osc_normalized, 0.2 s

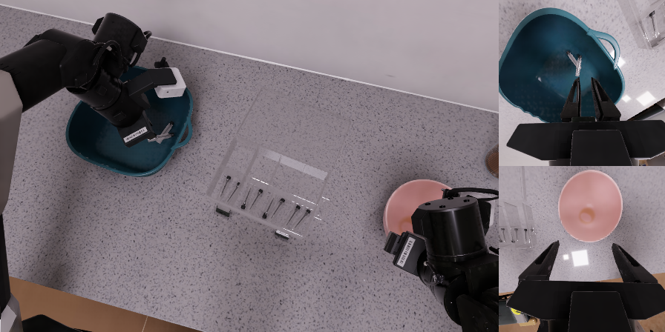R 305 -224 142, 44 -7 -90, -16 -99 0, 94. L 411 253 91, 13 -19 -97, -77 -64 2, 22. Camera 141 0 748, 35 9 -93, 25 -97 0

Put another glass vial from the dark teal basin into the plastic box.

[0.000, 0.000, 0.000, 0.000, 0.000, 0.000, -1.00, 0.017, 0.076, -0.153, 0.011, -0.033, -0.150, 0.52]
